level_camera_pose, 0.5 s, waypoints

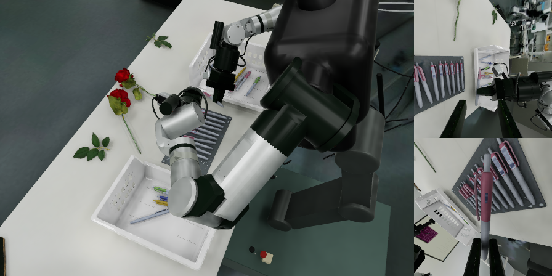R 44 865 744, -20 76 -62, 80 49 35, 10. L -41 773 658, 12 58 81, 23 -81 55, 44. Camera 1007, 0 84 55, 100 0 0
R511716436480576438580549535010 L490693414512558581523419555044

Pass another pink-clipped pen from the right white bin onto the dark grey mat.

R503701421480561423544575549000 L490693414512558581523419554046
